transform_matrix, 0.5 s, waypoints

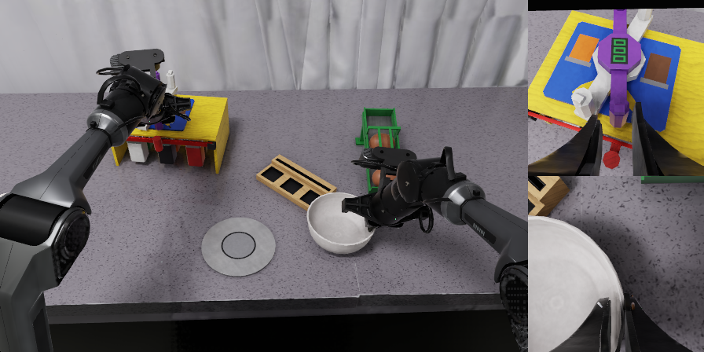R 346 -200 48, 42 14 -90, 1 -99 -15, 9. L 516 207 158, 70 13 -70, 17 -98 0, 26. Camera -251 0 726, 72 0 -69, 0 -100 0
right matrix: 0.907 0.008 0.422 0.346 -0.054 -0.989 0.136 -0.200 0.418 -0.146 -0.896 0.048; gripper: 0.009
left matrix: 0.688 0.173 0.704 0.516 0.120 -0.985 0.125 0.207 0.715 -0.002 -0.699 0.158; gripper: 0.026

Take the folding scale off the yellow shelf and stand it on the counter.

right gripper: 0.000
left matrix: 0.686 0.176 0.706 0.544 0.117 -0.984 0.132 0.211 0.718 -0.007 -0.696 0.130; gripper: 0.025
